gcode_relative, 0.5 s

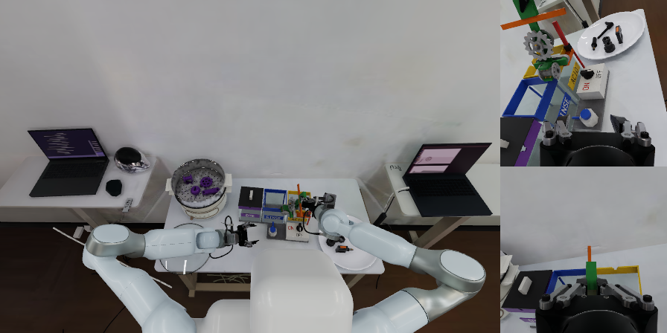R 580 -193 332, 77 22 -60, 5 -96 -29, 14. L 456 20 211, 40 -65 -64, -89 -11 -44, 66. Camera -68 36 1339, 64 1 -77, 1 -100 -1

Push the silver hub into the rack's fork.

T1 G91 G1 X69.5 Y-25.7 Z8.5 A-14.8 B5.6 C-8.3 S0.0
T2 G91 G1 X-0.4 Y-0.3 Z-0.2 A0.1 B0.0 C0.0 S66.2
